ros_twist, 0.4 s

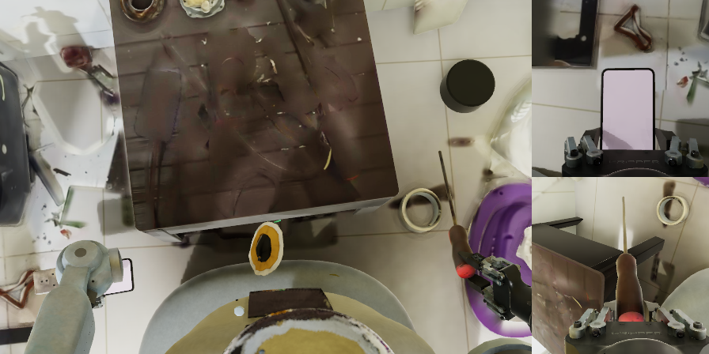R 144 -306 461, 48 42 -77, -80 -15 -58, 33. L 158 367 164, -3 18 -98, 99 11 -1, 69. Camera 121 20 1674, 15 -1 -99, -6 -100 0

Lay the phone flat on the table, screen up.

right_twist: {linear: {x: 0.011, y: 0.030, z: 0.018}, angular: {x: -0.37, y: -0.63, z: 0.39}}
right_gripper: {position: 0.000}
left_twist: {linear: {x: -0.005, y: 0.029, z: 0.229}, angular: {x: 0.00, y: -0.01, z: -0.17}}
left_gripper: {position: 0.027}
